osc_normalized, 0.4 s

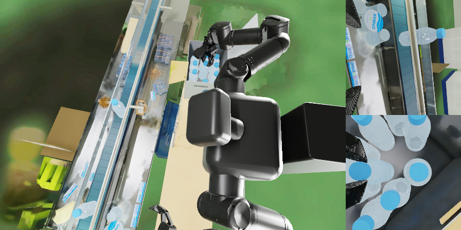R 42 -611 186, -1 0 -100, 74 -68 -1, 33. L 272 340 337, 79 -20 -58, -25 -97 -1, 95. Camera 161 167 1242, 5 -33 -94, -99 -14 0

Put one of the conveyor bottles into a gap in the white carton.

[-0.001, -0.004, -0.023, 0.000, 0.000, 0.000, 0.04, 0.000, 0.000, 0.000, 0.000, 0.000, 0.000, -1.00]
